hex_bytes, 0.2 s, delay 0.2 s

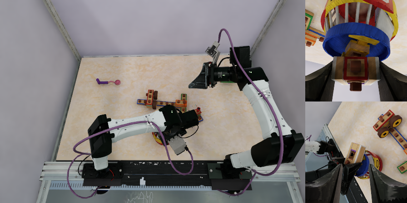R 148 644 454, -89 37 28, 46 65 61, 44. L 28 818 341, -1 97 24, -87 11 -48, 63. Camera 959, -3 87 50, 100 4 0

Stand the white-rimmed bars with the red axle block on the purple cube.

80080080080080080088E81E7E481B80F8029A17B9
